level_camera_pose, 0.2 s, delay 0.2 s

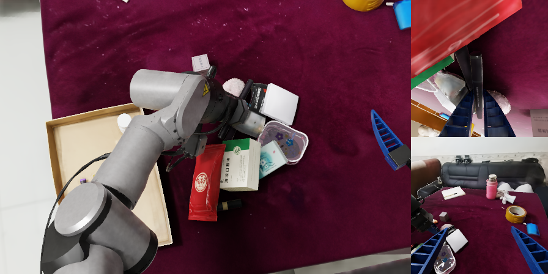R 327 755 249, -47 24 85, 88 3 47, 102. L 64 984 315, 42 89 18, -82 29 50, 14. Camera 1010, 0 97 25, 100 0 0
R582689312453524585588503547102 L516746329542589518418529550014

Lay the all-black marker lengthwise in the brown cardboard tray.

L515742329543589518418529550007
